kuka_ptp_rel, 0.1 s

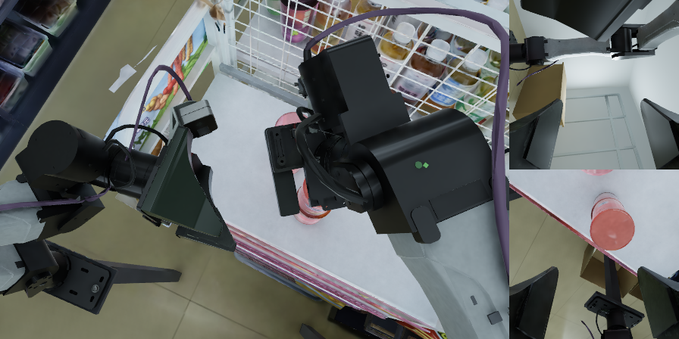R joints 43 100 106 -77 2 10, 255 -71 250, 26 20 -94, 55 -84 -2, 86. L joints -33 68 23 55 53 -102, 149 25 299, 6 -99 12, 5 12 99, 86. Camera 114 -30 732, 26 10 -96, 36 -93 0

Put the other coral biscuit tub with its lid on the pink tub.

R: PTP_REL {A1 0.10, A2 0.10, A3 0.08, A4 -0.05, A5 0.10, A6 0.03}
R: GRIP(87.0)
L: GRIP(86.7)
